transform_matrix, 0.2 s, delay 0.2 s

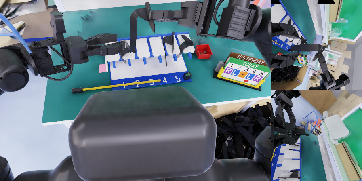R 492 -88 388, 63 62 -47, 36 -76 -54, 3. L 468 30 311, 42 -87 -25, -84 -48 24, 52. Camera 5 4 775, 50 -4 -87, -7 -100 0
right matrix: 0.693 0.355 0.627 0.492 -0.175 -0.761 0.625 -0.088 0.699 -0.543 -0.465 0.388; gripper: 0.003
left matrix: 0.328 -0.845 0.422 0.468 -0.106 -0.477 -0.873 0.030 0.939 0.242 -0.246 0.311; gripper: 0.052

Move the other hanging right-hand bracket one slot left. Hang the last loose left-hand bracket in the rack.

right matrix: 0.671 0.340 0.659 0.494 -0.184 -0.785 0.592 -0.088 0.719 -0.518 -0.464 0.373; gripper: 0.000
left matrix: 0.323 -0.888 0.326 0.484 -0.174 -0.394 -0.902 0.049 0.930 0.235 -0.282 0.260
